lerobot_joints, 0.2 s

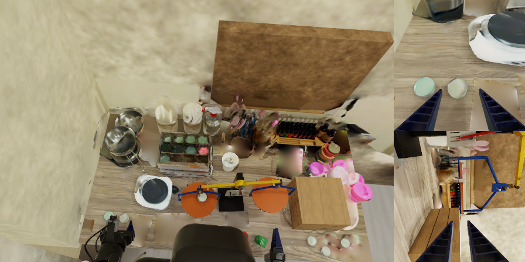R joints 12 -51 63 -94 105 79 -37, 254 -301 128, 100 2 0, 0 0 100, 24. L joints 39 28 -10 -121 -15 17 53, 263 304 47, 82 0 -57, 0 -100 -1, 61. Camera 31 14 1301, 48 1 -88, 7 -100 2
{"right_j1.pos": 12.2, "right_j2.pos": -51.1, "right_j3.pos": 63.2, "right_j4.pos": -94.4, "right_j5.pos": 105.1, "right_j6.pos": 78.5, "right_j7.pos": -36.8, "right_grip.pos": 24, "left_j1.pos": 39.3, "left_j2.pos": 28.1, "left_j3.pos": -10.3, "left_j4.pos": -120.6, "left_j5.pos": -14.5, "left_j6.pos": 16.9, "left_j7.pos": 52.6, "left_grip.pos": 59}

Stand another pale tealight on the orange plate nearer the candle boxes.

{"right_j1.pos": 12.2, "right_j2.pos": -51.1, "right_j3.pos": 63.2, "right_j4.pos": -94.4, "right_j5.pos": 105.1, "right_j6.pos": 78.5, "right_j7.pos": -36.8, "right_grip.pos": 24, "left_j1.pos": 39.4, "left_j2.pos": 28.1, "left_j3.pos": -10.3, "left_j4.pos": -120.6, "left_j5.pos": -14.6, "left_j6.pos": 16.9, "left_j7.pos": 52.6, "left_grip.pos": 60}
